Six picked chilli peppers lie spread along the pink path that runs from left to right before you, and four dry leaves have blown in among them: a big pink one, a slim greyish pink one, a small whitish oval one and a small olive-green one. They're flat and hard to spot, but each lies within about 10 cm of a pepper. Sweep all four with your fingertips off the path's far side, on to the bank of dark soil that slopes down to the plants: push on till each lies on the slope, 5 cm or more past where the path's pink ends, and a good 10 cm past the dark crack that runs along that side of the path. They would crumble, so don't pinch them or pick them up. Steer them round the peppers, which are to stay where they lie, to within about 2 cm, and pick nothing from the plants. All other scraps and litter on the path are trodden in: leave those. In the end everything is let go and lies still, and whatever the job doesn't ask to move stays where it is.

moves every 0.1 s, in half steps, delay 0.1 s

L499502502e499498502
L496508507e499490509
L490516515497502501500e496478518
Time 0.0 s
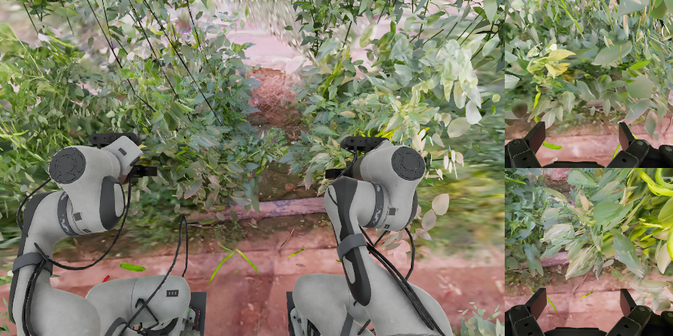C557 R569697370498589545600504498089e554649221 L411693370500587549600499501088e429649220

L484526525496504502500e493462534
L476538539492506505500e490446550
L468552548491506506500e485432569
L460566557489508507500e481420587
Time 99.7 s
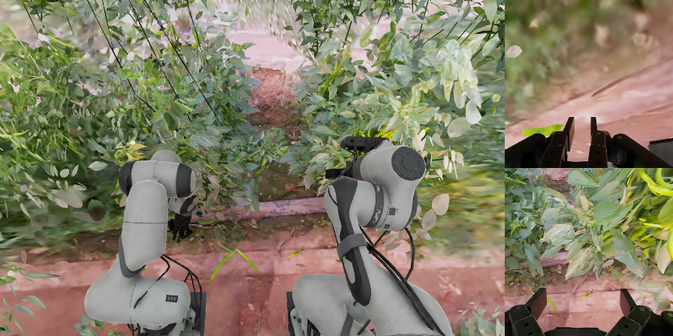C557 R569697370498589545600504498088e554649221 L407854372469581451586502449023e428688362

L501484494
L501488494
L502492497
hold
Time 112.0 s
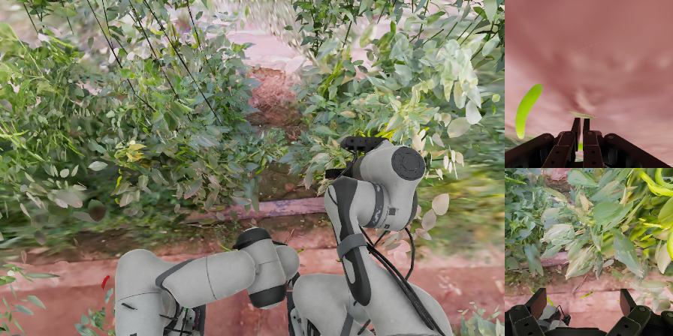C557 R569697370498589545600504498088e554649221 L488875336437574523467500406007e504712305

L520502491
L521502489
L521502489
L521502489
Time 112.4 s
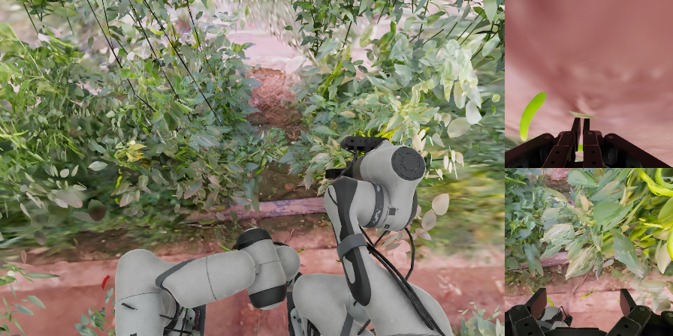C557 R569697370498589545600504498088e554649221 L491875335437574523467500406007e504712304

L520502491
L520502491
L520502491
L520502491
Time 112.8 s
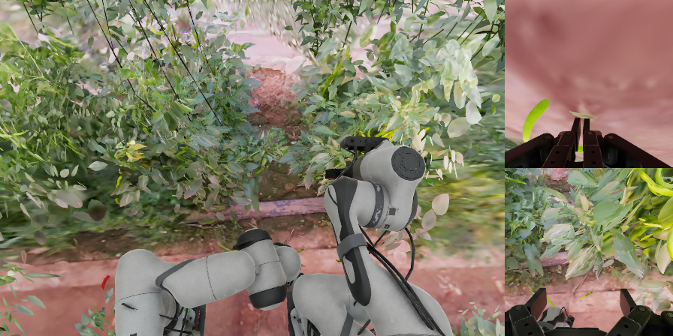C557 R569697370498589545600504498088e554649221 L494875334437574522467501406007e504712304

L520502491
L520502491
L520502491
L520502491499500502500
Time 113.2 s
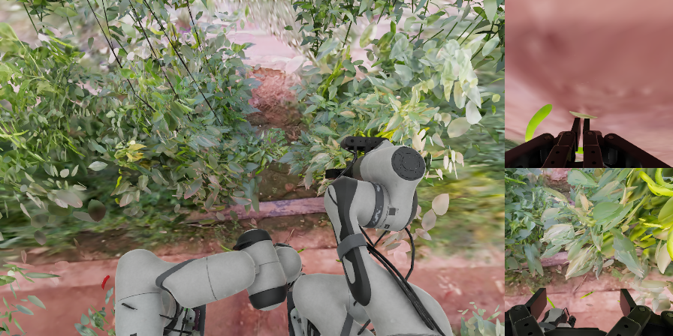C557 R569697370498589545600504498088e554649221 L496875334437574522467501405007e504713304

L521502489
L517502492499500502500
L517502492499494502500
L514502492499490502500
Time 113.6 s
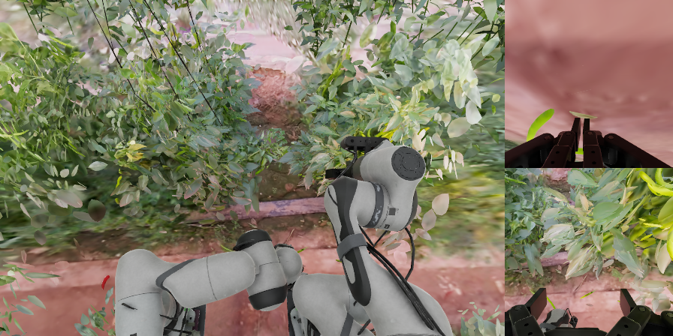C557 R569697370498589545600504498088e554649221 L498875333436574521469501405007e504713304

L511502493497492501500
L508502495
L504502498
L502502497
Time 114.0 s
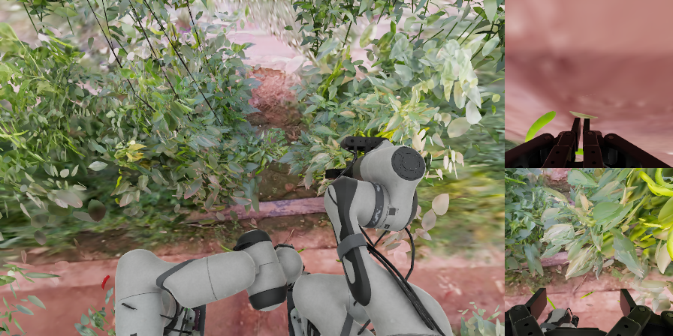C557 R569697370498589545600504498088e554649221 L499875332436574519473501404007e504714304

L502502497
L502502497
hold
hold
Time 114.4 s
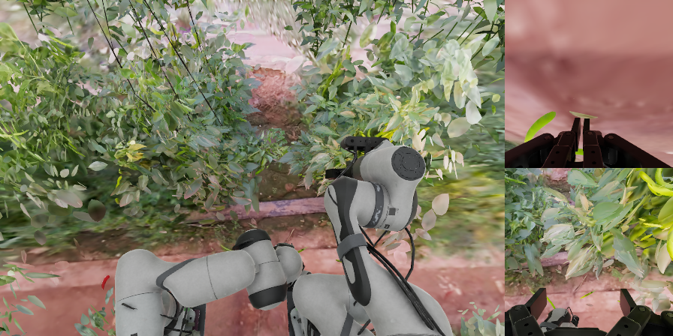C557 R569697370498589545600504498088e554649221 L500875332435574518473500404007e503714305

hold
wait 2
L501502498500498500500
L504502498500494500500
L507502497500492500500
